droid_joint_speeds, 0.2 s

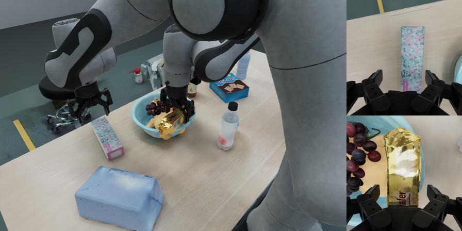R joints 25 33 23 -103 -17 133 92, 458 212 110, 0 0 -100, -99 -15 0, 85. L joints 24 29 -5 -103 4 132 -21, 619 462 135, 0 0 -100, -12 -99 0, 79. Camera -19 624 639, 59 -49 -64, -64 -77 0

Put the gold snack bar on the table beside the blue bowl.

[0.03, 0.08, -0.04, 0.00, -0.03, 0.08, 0.02, 0.05, 0.20, 0.02, 0.08, 0.28, -0.05, -0.26, 0.31, 0.07]
